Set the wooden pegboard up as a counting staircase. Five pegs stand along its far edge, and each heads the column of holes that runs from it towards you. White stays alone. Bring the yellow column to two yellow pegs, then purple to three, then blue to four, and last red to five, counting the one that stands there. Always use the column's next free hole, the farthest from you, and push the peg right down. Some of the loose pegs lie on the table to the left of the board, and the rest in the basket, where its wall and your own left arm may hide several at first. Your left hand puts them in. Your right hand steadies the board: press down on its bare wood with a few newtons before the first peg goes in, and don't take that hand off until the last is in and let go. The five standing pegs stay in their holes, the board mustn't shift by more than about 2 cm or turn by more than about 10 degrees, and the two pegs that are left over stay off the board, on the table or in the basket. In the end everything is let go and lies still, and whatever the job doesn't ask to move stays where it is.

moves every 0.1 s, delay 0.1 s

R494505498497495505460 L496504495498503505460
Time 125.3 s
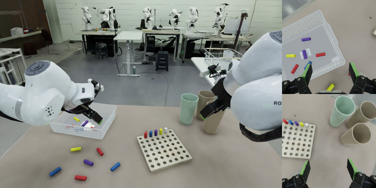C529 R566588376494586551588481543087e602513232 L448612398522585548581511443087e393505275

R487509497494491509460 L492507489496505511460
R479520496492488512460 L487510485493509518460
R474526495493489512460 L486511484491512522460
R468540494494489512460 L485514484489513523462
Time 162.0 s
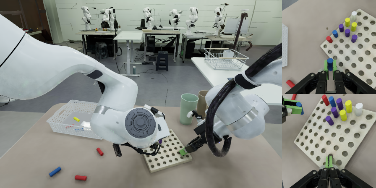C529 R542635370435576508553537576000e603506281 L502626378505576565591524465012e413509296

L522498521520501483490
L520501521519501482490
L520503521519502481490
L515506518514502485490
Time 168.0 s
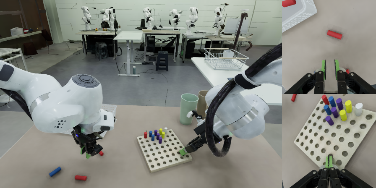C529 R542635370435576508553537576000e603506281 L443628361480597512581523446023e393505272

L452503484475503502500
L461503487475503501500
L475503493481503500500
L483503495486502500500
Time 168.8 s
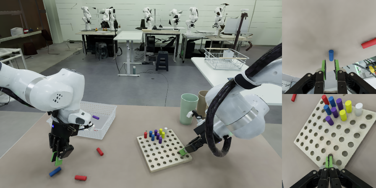C529 R542635370435576508553537576000e603506281 L420631354475592471577500436023e393505281

L501500498
L502500499
L501499499
hold
hold
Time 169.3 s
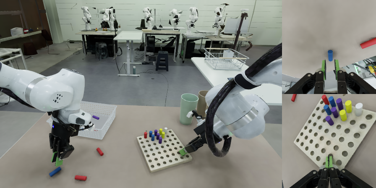C529 R542635370435576508553537576000e603506281 L421631353476593471577500436023e393505281

hold
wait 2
L498510498
L497519496
L497523497
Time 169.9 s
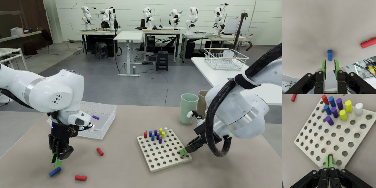C529 R542635370435576508553537576000e603506281 L420632352476592470577499436023e393505281

L498519499
L498511500
L498508500
L499504501501500501476
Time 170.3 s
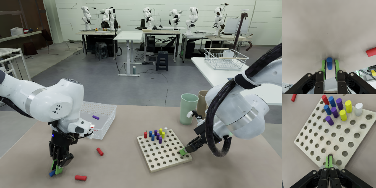C529 R542635370435576508553537576000e603506281 L419639351476592470577499436023e395505284

L499502502501500501476
L499501501501500500480
L500501501500500500488
L500501501500500500488
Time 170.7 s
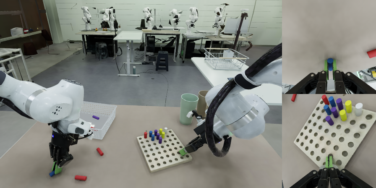C529 R542635370435576508553537576000e603506281 L419640351476593471577500436012e395505284

L500501501500500500488
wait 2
L505497503505500502490
L510492504511500504490
L524487506519499506490
L532485507524498506490
L546486512527498504490
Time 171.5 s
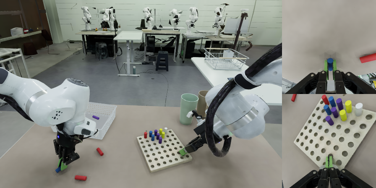C529 R542635370435576508553537576000e603506281 L427636355471595489578517439012e394505279

L553487514526498503490
L557487516526498499490
L557488517526498497490
L557491519525499493490
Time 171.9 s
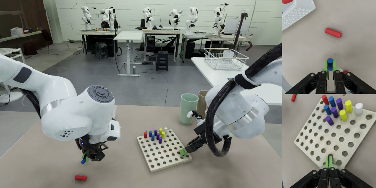C529 R542635370435576508553537576000e603506281 L450630360471592526579538452012e397505275

L557492519525499491490
L558492521524499487490
L558493520523500486490
L558494522522501484490
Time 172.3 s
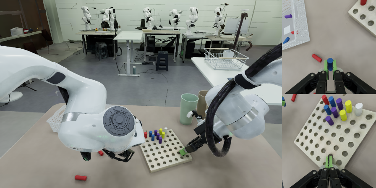C529 R542635370435576508553537576000e603506281 L476627367486581556586538467012e404505280

L559495523521502483490
L560497523519503481490
L560498525519503480490
L550501523518504479490
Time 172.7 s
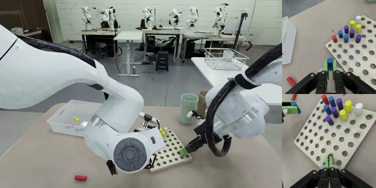C529 R542635370435576508553537576000e603506281 L501625376507563577593522472012e413508293

L541504520518505478490
L524504516514505483490
L515505514510504487490
L506501508504501493490
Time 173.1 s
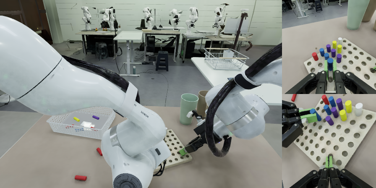C529 R542635370435576508553537576000e603506281 L515628383527541587595503469012e421514305

L502497504502501498490
L501494501
L501495501
L500496501
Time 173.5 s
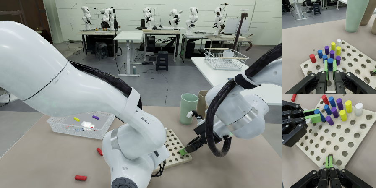C529 R542635370435576508553537576000e603506281 L516629384530539587595500468012e422515307

L500496501
L500496501
hold
hold
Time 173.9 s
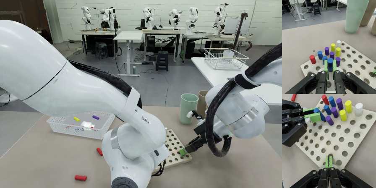C529 R542635370435576508553537576000e603506281 L516628384530538588595500468012e422515306

hold
L500502501500499499490
L500504501499499499490
L501507500
L501508501
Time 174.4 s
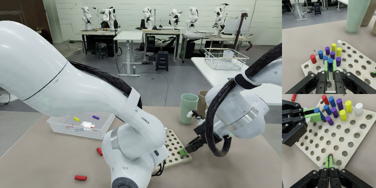C529 R542635370435576508553537576000e603506281 L516629384529538588595500469012e423515307

L502505501
L502505501
L502507500
L502507501
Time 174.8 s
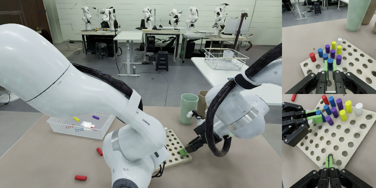C529 R542635370435576508553537576000e603506281 L516631384529539588595500469012e423516308

L502506501
L502505501
L502503500
L502502501
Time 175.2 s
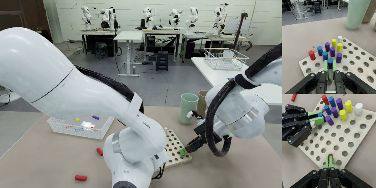C529 R542635370435576508553537576000e603506281 L516633384529539588595500469012e424517309

hold
hold
L502501500
L502501500
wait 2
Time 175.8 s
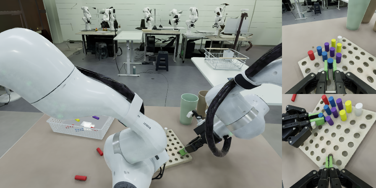C529 R542635370435576508553537576000e603506281 L516633384529538588595499469012e424517310

hold
hold
L500500500500501500514
L500499500500501500512
L499499500499500500511
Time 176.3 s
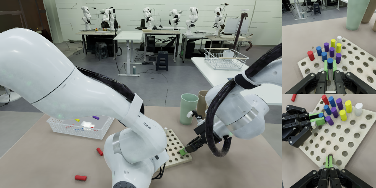C529 R542635370435576508553537576000e603506281 L517634384530538587595499468017e424517310

L499498500
L497493496498499505500
L493489492496498511500
L484477488492498519500
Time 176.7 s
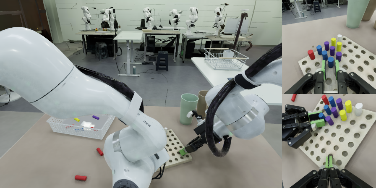C529 R542635370435576508553537576000e603506281 L516633384527542587595503469023e423516308

L476472487489499525500
L460471495487500525500
L469483500491500515500
L464486503491500514500
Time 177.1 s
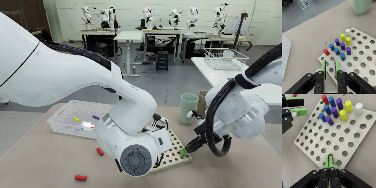C529 R542635370435576508553537576000e603506281 L505623381511560580590528467023e415510297

L476492500494501511500
L466486506491501513500
L474491505493503510500
L465492509489501513500
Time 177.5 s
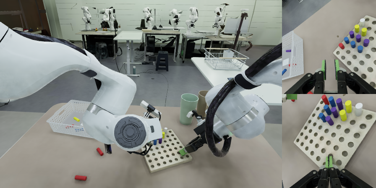C529 R542635370435576508553537576000e603506281 L493619383501569573583540461023e410507290

L475493506492503510500
L466492510488503512500
L474495508491504509500
L463494513487503511500
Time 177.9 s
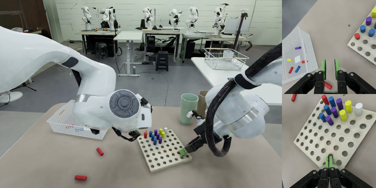C529 R542635370435576508553537576000e603506281 L481616387492577563574547452023e406506286

L475495508491504508500
L466495512487505508500
L478497508491506506500
L463496515485506508500
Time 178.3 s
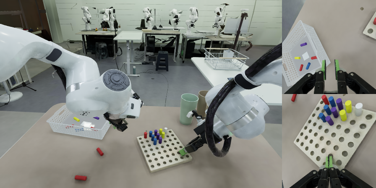C529 R542635370435576508553537576000e603506281 L468615393485585551565547440023e404506286

L457496519481510509500
L466497516484507505500
L468498519484508503500
L460503516479512503500
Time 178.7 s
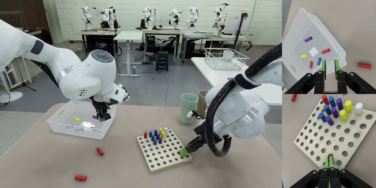C529 R542635370435576508553537576000e603506281 L453614400481592533552538424023e403506290

L444500529474513500500
L454503528476514495500
L471506516476514493500
L483506510482511492500
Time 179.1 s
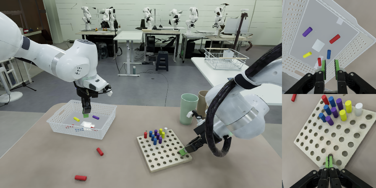C529 R542635370435576508553537576000e603506281 L433616410485599503536508407023e402509302

L486506508487507493500
L497504501494504496500
L502499498
L502497498
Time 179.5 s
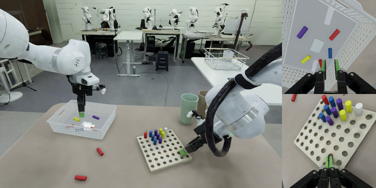C529 R542635370435576508553537576000e603506281 L428619413492599488527491404023e403512312

L501498498
L501499498
L501499498
L501499498
hold
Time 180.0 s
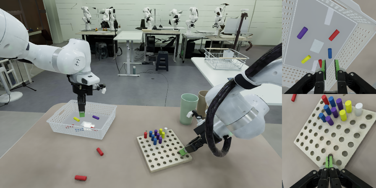C529 R542635370435576508553537576000e603506281 L428618413492599488527491404023e403512311

hold
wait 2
L498507499500500503500
L497514498499500505500
L496521499498501509500
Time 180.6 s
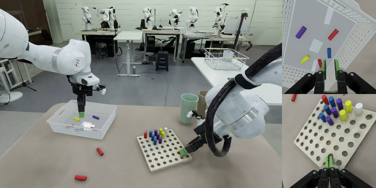C529 R542635370435576508553537576000e603506281 L428620412490599488527491404023e403513312

L496523501497501512500
L496522501497501513500
L496520500497501513500
L495518500498501510500
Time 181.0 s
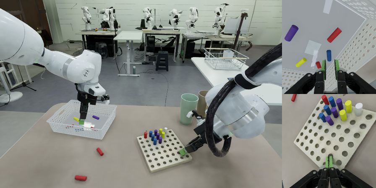C529 R542635370435576508553537576000e603506281 L426629410474595484527491404023e406516318

L495517501498500507500
L495516501499500503500
L496516501
L498511501
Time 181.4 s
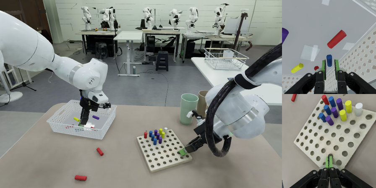C529 R542635370435576508553537576000e603506281 L424636410467592481527490404023e409519322

L498507501
L498503502501500501476
L499502502501500501476
L500502502501500501480
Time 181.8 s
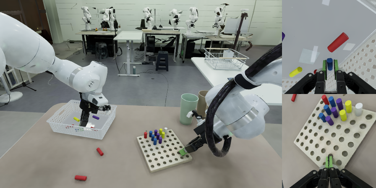C529 R542635370435576508553537576000e603506281 L424639410467592481527490404016e409520323

L500501501500500501488
L500501501500500501488
L500501501500500500488
hold
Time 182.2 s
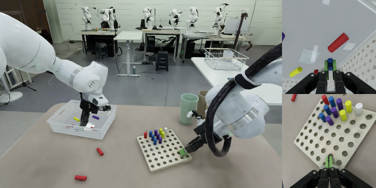C529 R542635370435576508553537576000e603506281 L424639410466592482527491404012e409520323

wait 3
L501494501506498502490
L503486502511496504490
L510472498519494505490
L514462497524492505490
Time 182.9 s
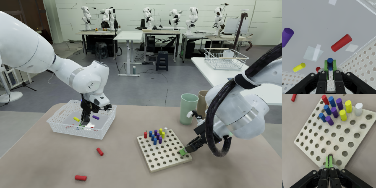C529 R542635370435576508553537576000e603506281 L425635411464593491532503405012e409517319

L527459490527491502490
L537460485526490499490
L547468480526491496490
L549476478526491494490
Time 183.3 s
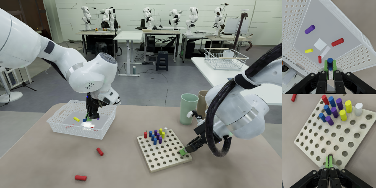C529 R542635370435576508553537576000e603506281 L439619408463590521544538419012e407509302

L551488476525492490490
L552491476524492488490
L552495476522493485490
L553498475522494483490
